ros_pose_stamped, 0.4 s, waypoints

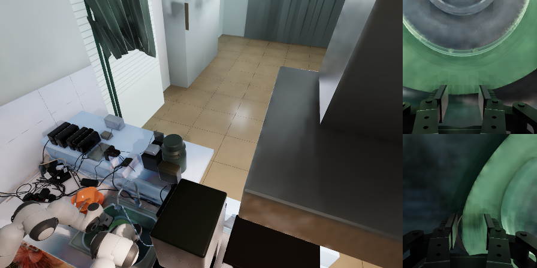R 540 -55 -140, 8 35 -93, 0 94 35, 28. L 520 160 -111, -1 4 -100, -99 -12 1, 32. Camera 64 -785 1512, 70 28 -66, 37 -93 0
right_pose: {position: {x: 0.5402, y: -0.0551, z: -0.1403}, orientation: {x: 0.005, y: 0.983, z: 0.177, w: 0.039}}
right_gripper: {position: 0.0277}
left_pose: {position: {x: 0.5200, y: 0.1596, z: -0.1112}, orientation: {x: -0.749, y: 0.662, z: 0.018, w: 0.010}}
left_gripper: {position: 0.0323}

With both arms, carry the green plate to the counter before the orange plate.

right_pose: {position: {x: 0.5390, y: -0.0533, z: -0.1402}, orientation: {x: 0.004, y: 0.983, z: 0.178, w: 0.037}}
right_gripper: {position: 0.0276}
left_pose: {position: {x: 0.5200, y: 0.1621, z: -0.1101}, orientation: {x: -0.750, y: 0.661, z: 0.019, w: 0.011}}
left_gripper: {position: 0.0324}
